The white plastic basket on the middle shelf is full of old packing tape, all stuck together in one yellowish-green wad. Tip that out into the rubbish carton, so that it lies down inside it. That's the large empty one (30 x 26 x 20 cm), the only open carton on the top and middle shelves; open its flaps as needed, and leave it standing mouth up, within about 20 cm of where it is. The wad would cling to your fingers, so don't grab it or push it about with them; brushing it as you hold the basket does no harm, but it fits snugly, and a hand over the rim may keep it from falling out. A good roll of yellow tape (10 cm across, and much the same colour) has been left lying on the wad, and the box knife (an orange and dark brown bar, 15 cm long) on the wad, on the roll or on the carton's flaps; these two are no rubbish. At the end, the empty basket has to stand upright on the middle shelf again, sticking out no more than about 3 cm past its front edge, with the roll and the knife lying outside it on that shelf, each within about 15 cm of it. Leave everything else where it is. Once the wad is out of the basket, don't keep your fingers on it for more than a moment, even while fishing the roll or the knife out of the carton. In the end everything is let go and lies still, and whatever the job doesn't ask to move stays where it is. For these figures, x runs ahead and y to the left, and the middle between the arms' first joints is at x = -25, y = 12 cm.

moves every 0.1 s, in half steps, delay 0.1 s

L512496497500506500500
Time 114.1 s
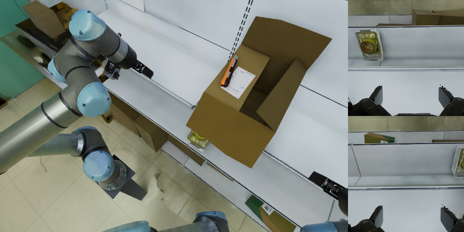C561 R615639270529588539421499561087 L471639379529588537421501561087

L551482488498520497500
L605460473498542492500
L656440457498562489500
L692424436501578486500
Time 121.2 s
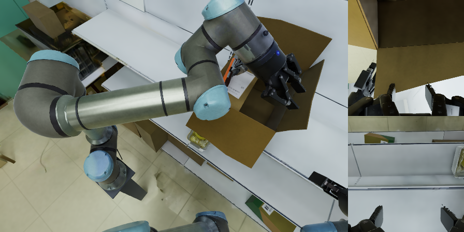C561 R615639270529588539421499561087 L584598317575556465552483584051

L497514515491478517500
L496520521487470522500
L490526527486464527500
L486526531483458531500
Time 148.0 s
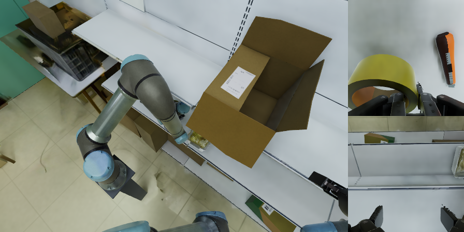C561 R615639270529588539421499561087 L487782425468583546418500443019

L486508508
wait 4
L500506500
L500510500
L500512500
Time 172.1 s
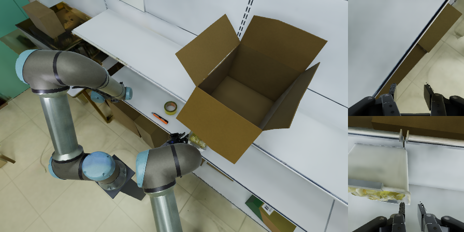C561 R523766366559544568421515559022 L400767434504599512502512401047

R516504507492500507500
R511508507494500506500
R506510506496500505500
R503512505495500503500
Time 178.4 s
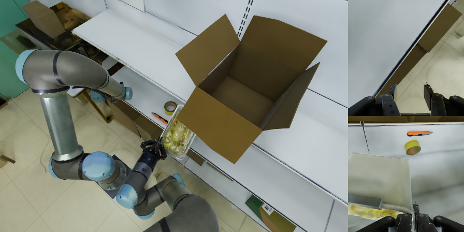C561 R484697324525539589412471538005 L400767434504599512502512401047

R485424341504484530495
R497444353502486527495
R504462365500488523495
R509476386499490522495
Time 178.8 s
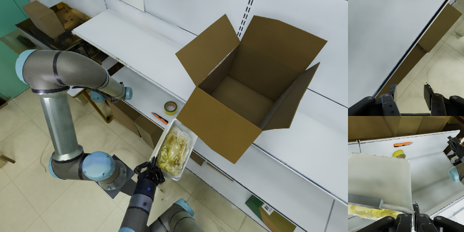C561 R482685297510541591416455529005 L400767434504599512502512401047

R511488405500490519495
R512494430499492514495
R508498458500496507495
R503498482
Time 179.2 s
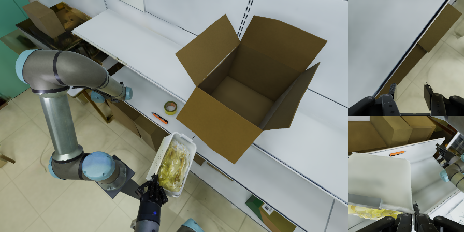C561 R484683283502542591419447526005 L400767434504599512502512401047

R500500496
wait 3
R498498504499500503495
R491492512500498504495
R480482528500496507495
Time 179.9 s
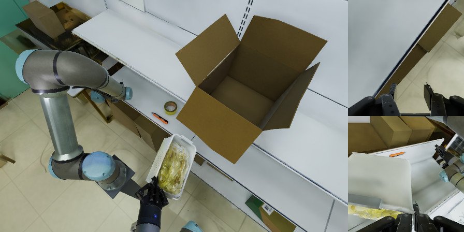C561 R484683283501542591420446526005 L400767434504599512502512401047

R468468544499492510495
R459456561499490514495
R455440573500488516495
R455424585503488517495
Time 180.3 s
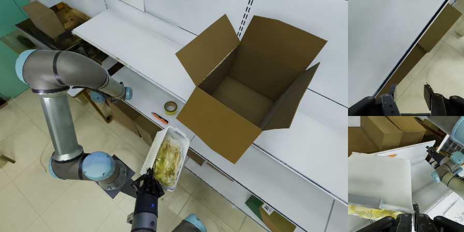C561 R477676293492542590423440521005 L400767434504599512502512401047

R457406593504484519495
R461388600508482521495
R469368602512480521495
R477350599516480519495
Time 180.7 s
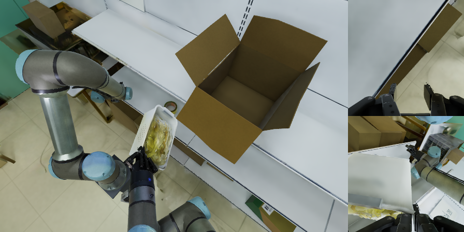C561 R469657310478537590429430511005 L400767434504599513502512401047

R490332594519478517495
R501320585520476514495
R514310571525476511495
R523306554526476508495
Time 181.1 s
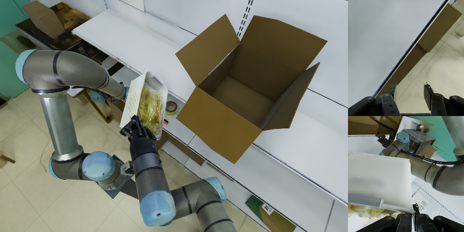C561 R469626326462523590436424492005 L400767434504599513502512401047

R530304536528476504495
R536306518528476500495
R539314500530478496495
R538324485529478494495
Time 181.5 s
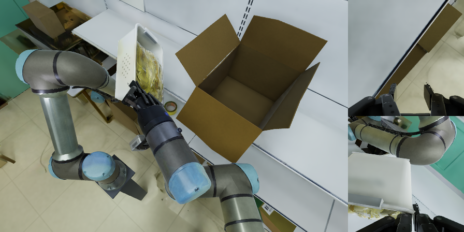C561 R475591331448507585440427469005 L400767434504599513502512401047

R534340471528480493495
R530356461526482489495
R526376457523484489495
R520394456521486488495
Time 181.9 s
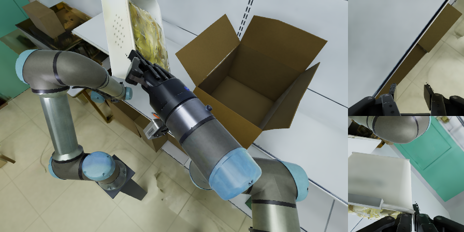C561 R481564325438496579440437450005 L400767434504599513502512401047

R514412457517488490495
R509432460513490490495
R507452468509492492495
R504470479507496496495
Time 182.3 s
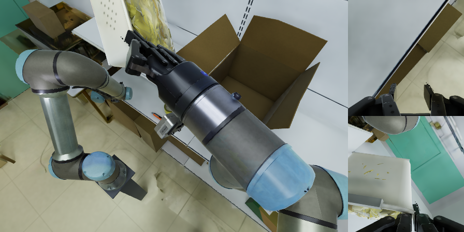C561 R483551318433494574441445441005 L400767434504599513502512401047

R501486490
R500494496
hold
hold
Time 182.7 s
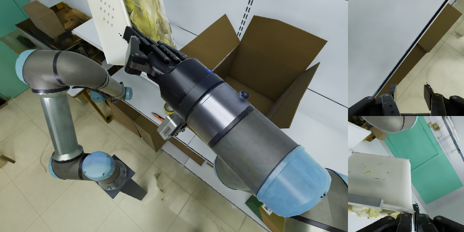C561 R483549317432493573441446440005 L400767434504599513502512401047

hold
R526508517494506501495
R599536558477526511495
R698576599456552524495
R776614609442572536495
R694580565461548525495
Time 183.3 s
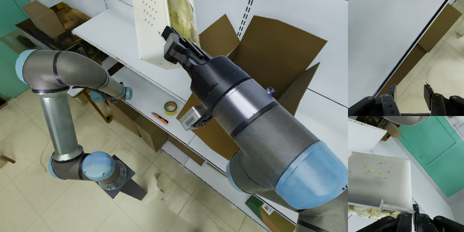C561 R512560331454504589437428471005 L400767434504599513502512401047

R693586540465548528495
R682588518468546528494
R692594515466548529494
R588544499485522514494
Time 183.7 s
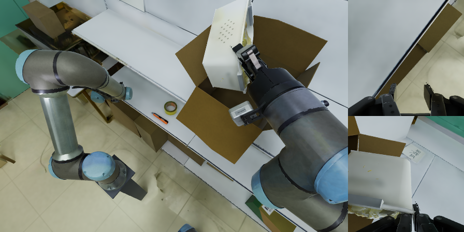C561 R547576337481519596447415506005 L400767434504599513502512401047

R521512499496506505495
hold
hold
hold
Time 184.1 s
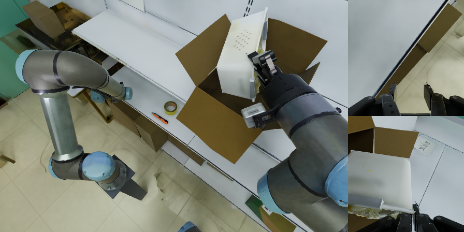C561 R550578337483520597449414509005 L400767434504599512502512401047

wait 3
R501496502507508508495
R505490504515516517495
R506488506519522524495
R509488507518522527495
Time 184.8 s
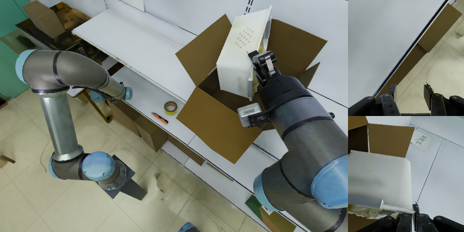C561 R551576337490512599457410506005 L400767434504599512502512401047

R506488506517524525495
R508488505518524527495
R506490506517524525495
R509490507518522527495
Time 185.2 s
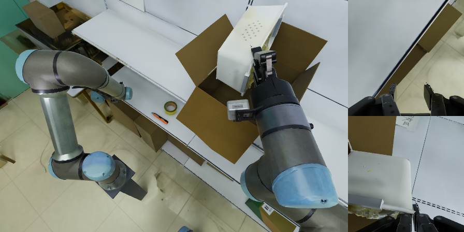C561 R552574338504500600473404501005 L400767434504599512502512401047

R508490505517522525495
R508488505519524524495
R505494504515514542495
R502498503513502562495
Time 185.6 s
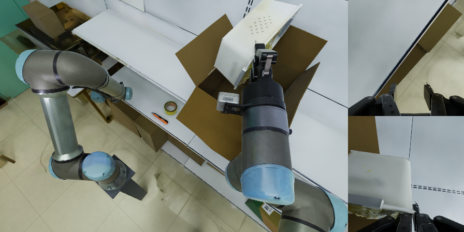C561 R553572339518491598489401493005 L400767434504599512502512401047

R502500499515492577495
R500498500514492575495
R502496499514494575495
R503500501513494574495
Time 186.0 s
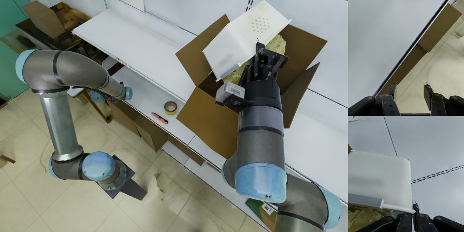C561 R553572339518491598537408485005 L400767434504599512502512401047

R502498499510496548495
R500498500505498520495
hold
hold
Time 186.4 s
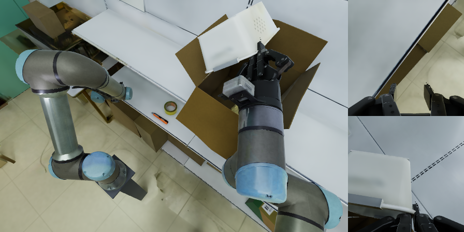C561 R553572339518491598555419482005 L400767434504599512502512401047

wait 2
R495498499501498497495
R474494499502496487495
R444490496504490475495
R413486491507486461495
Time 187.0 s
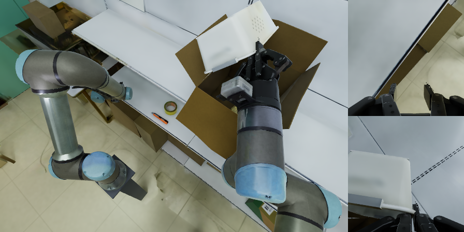C561 R549571339515488598550415483005 L400767434504599512502512401047

R389484482513480451495
R370480472517478441495
R359480462521478437495
R353480452526480434495
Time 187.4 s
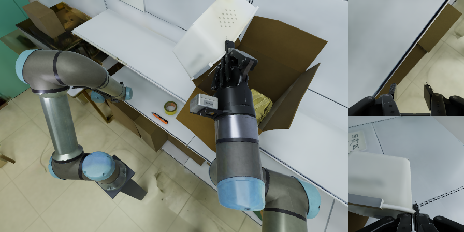C561 R527568334496477597521405479005 L400767434504599512502512401047

R351482439530482433495
R354484430534484436495
R364486422537486441495
R379488420537490445495
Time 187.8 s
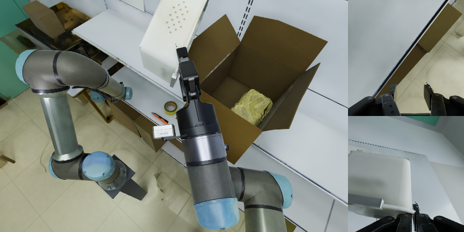C561 R500564322474463589486410459005 L400767434504599512502512401047

R395492425535492454495
R416494433530494461495
R439498448523496472495
R464498466516498484495
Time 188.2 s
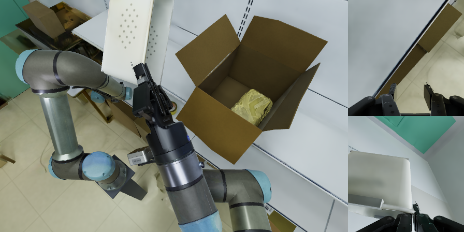C561 R484563310459455580466426441005 L400767434504599512502512401047

R483500482508500493494
R495500496
hold
hold
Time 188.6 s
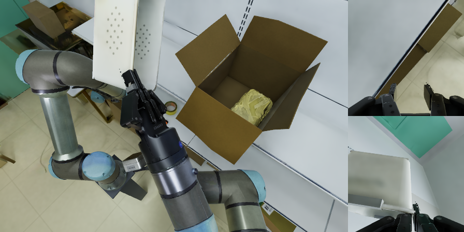C561 R481563307458454578464429439006 L400767434504599512502512401047

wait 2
R495540519489502497494
R477652563461508488494
R451810594426514469494
R459754568443512473494
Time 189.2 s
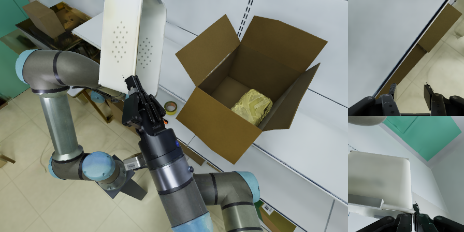C561 R478587317459475588457421457006 L400767434504599512502512401047

R450820529434508455494
R453874475427504439494
R457832470435500445495
R482764434451496448495
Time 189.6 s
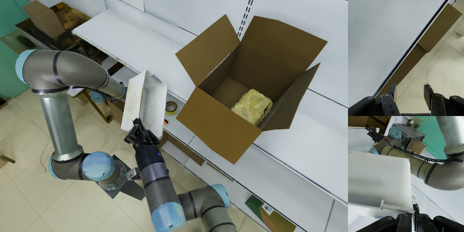C561 R469650316463528589429429493006 L400767434504599512502512401047

R496678442466494462494
R495652447472494468494
R500534488493498492494
hold
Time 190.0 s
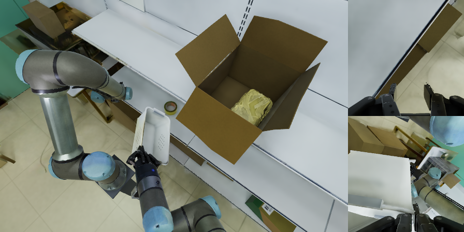C561 R468672309467546582419442500006 L400767434504599512502512401047

hold
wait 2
R501500506
R504506526501504497494
R506516554498508492494
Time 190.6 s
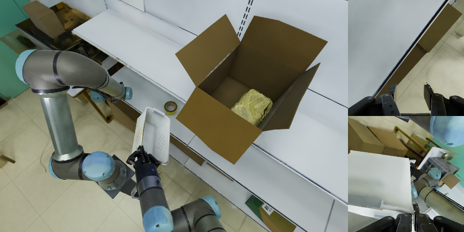C561 R468673310467547582419442501006 L400767434504599512502512401047

R510528584496514486494
R513540608494516482494
R517558627492520479494
R520574641492522475494
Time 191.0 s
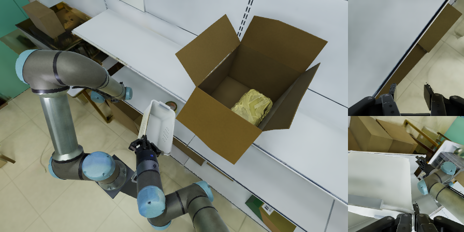C561 R470679329480551584414450510006 L400767434504599512502512401047

R526592650491524473494
R530612654492524470494
R534630652491524468494
R539648644489524465494
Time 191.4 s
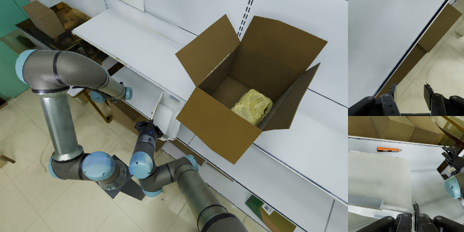C561 R476697356503557582409468526006 L400767434504599512502512401047

R539658630489524465494
R545668615489524465494
R547674595489522465494
R547672577490520467494
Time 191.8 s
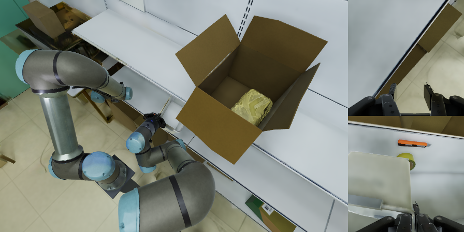C561 R483727379528559576409490541006 L400767434504599512502512401047

R546666559491518468494
R544652544493516472494
R541636527492514475494
R534614515492512479494
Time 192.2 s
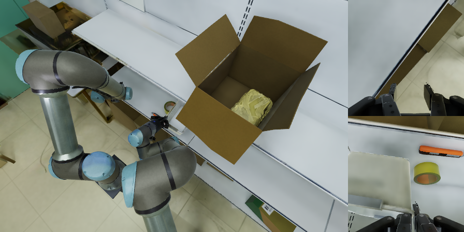C561 R491754388546556569414508551006 L400767434504599512502512401047

R527586507494508485494
R516554504497506490494
R509524499
R503508498
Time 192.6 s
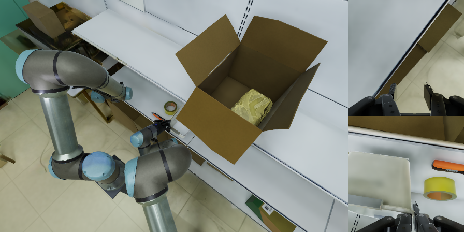C561 R494765389553554566417516554006 L400767434504599512502512401047

R501504497
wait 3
R503508501
R505514504
R504516507
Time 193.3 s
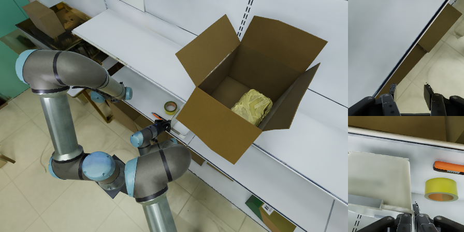C561 R495767389553554565417516554005 L400767434504599512502512401047

R505514509
R504514507
R506512506498500501495
R505512504
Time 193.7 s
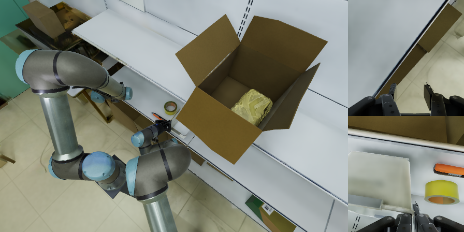C561 R495769390553554565417516554005 L400767434504599512502512401047

R505510504
R503508505
R503508505
R503506505
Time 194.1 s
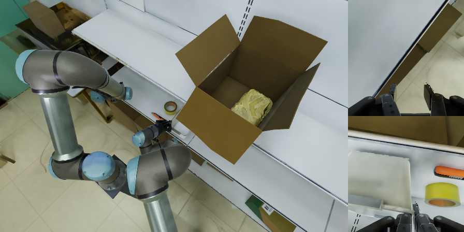C561 R496771391553554565417516554005 L400767434504599512502512401047

R505506504
R504506502
R504506502
R502506503
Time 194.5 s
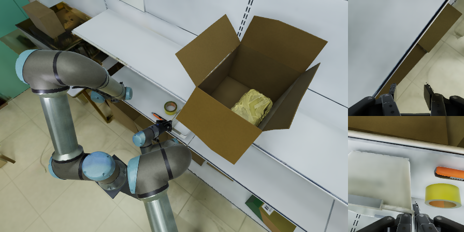C561 R496772391553554565417516554005 L400767434504599512502512401047

R502504503
R502506503
R504504502
R504506502
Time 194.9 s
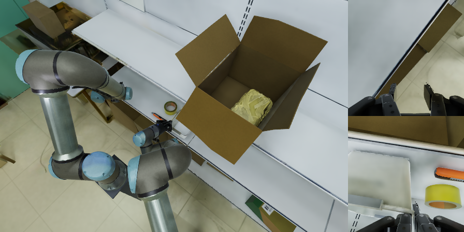C561 R496773392553554565417516554005 L400767434504599512502512401047

R502504503
R502506503
R502506503
R503506501
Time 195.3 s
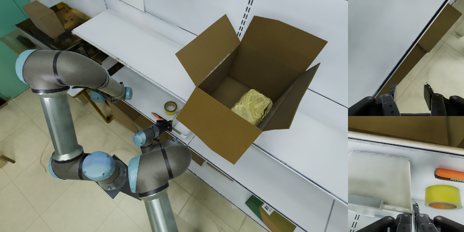C561 R497773392553554565417516554005 L400767434504599512502512401047

hold
hold
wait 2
R499500503498500501519
R498500504498500501519
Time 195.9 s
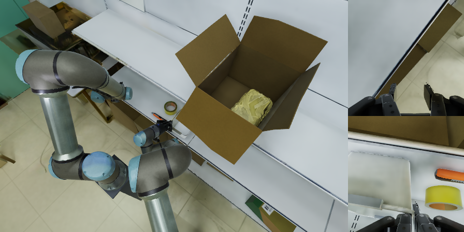C561 R497774392553554565417516554005 L400767434504599512502512401047

R496500505498500501519
R496496505500500500507
R493486500502500499500
R490476494
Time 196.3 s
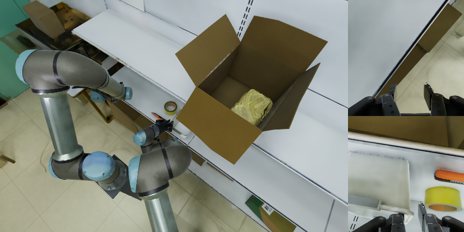C561 R496774393553555564417516554024 L400767434504599512502512401047

R485466490503500498500
R486464492
R485464490503500498500
R488464491
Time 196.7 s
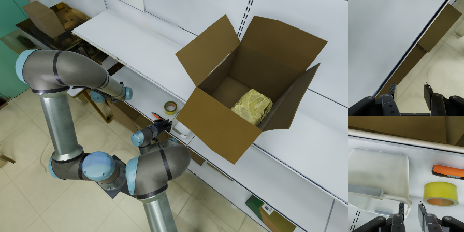C561 R494769391554554565418517554024 L400767434504599512502512401047

R487466489503500498500
R489468493
R487470489505500497500
R484470489505500497500
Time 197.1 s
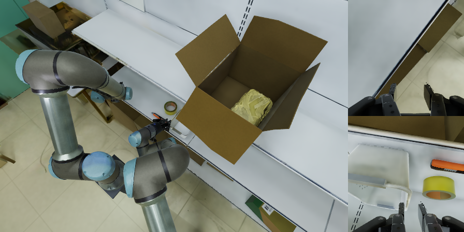C561 R492764389554552566418517554024 L400767434504599512502512401046

R482470485507500496500
R483470487507500496500
R483470487507500496500
R483470487507500496500
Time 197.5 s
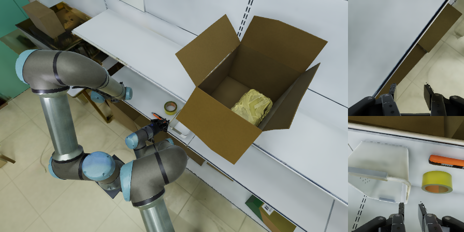C561 R490759387556548568418517555024 L400767434504599512502512401046

R482468485507500496500
R487476489505500497500
R492486495
R497494499
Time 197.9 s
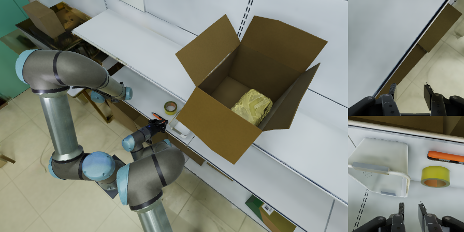C561 R487756385557545569419517556024 L400767434504599512502512401046

R498494501
R498494501
R498496501
hold
hold
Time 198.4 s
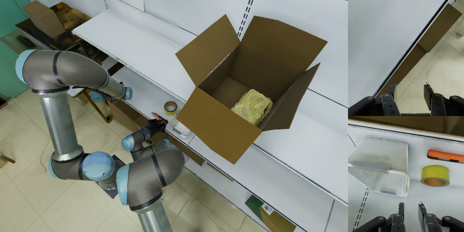C561 R487755385556545569419517556024 L400767434504599512502512401046

hold
hold
hold
hold
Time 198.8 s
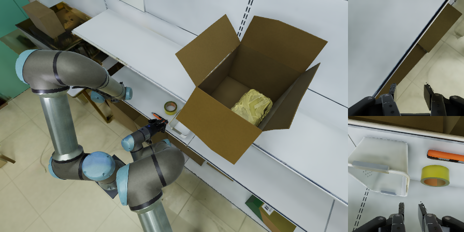C561 R487755385556545569419517556024 L400767434504599512502512401046

hold
hold
hold
hold
